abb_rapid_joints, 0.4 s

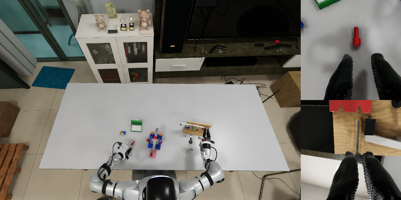R joints -46 -76 116 13 -66 62 8, 358 -355 146, 97 -22 -12, 22 98 -1, 9. L joints -29 79 -78 -6 -67 -2 -2, 272 191 34, 63 -44 -64, -57 -82 0, 22. Camera 28 42 1169, 49 -1 -87, -1 -100 0
T_ROB_R: MoveAbsJ [-45.7,-76.1,116.2,13.1,-65.8,62.2,8.2], vmax, fine, tool0;
T_ROB_R: g_MoveTo 8.8;
T_ROB_L: MoveAbsJ [-28.8,79.5,-77.9,-6.4,-67.0,-2.4,-2.1], vmax, fine, tool0;
T_ROB_L: g_MoveTo 21.7;

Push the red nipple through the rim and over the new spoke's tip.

T_ROB_R: g_MoveTo 0.0;
T_ROB_L: MoveAbsJ [-30.9,72.1,-77.9,0.0,-66.4,-0.2,-1.3], vmax, fine, tool0;
T_ROB_L: g_MoveTo 22.5;
